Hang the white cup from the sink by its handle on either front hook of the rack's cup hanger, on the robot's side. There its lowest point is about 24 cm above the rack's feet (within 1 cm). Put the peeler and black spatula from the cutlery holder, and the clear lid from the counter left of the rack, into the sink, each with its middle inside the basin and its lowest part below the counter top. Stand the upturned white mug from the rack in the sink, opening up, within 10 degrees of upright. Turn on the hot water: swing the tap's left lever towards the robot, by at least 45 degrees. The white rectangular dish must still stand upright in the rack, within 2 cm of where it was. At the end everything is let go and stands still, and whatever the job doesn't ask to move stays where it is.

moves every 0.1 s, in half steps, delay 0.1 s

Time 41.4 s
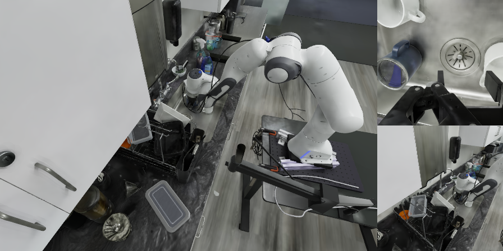C551 R501725476496596529458525413053e586595410

R476506467475548521495
R477512469475546521491
R476518471477544522495
R478544477481534518500
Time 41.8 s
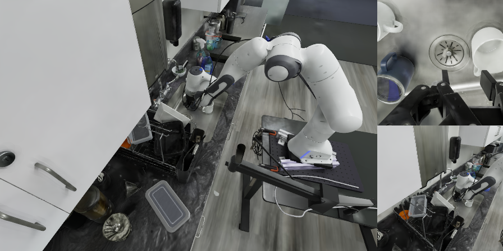C551 R497724473490597521437510423043e586595411

R482566481483526512500
R489570486488516508500
R489572491491510505500
R487566494493506501500
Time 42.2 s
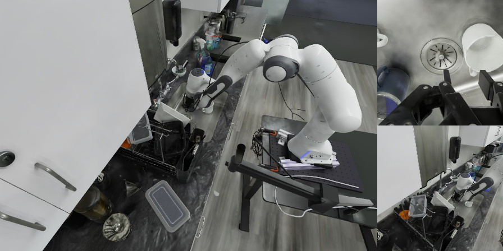C551 R496731471486598517427501431041e585598413

R486560496493504501500
R486552496495504502500
R487546494495504502500
R490542493495504502500
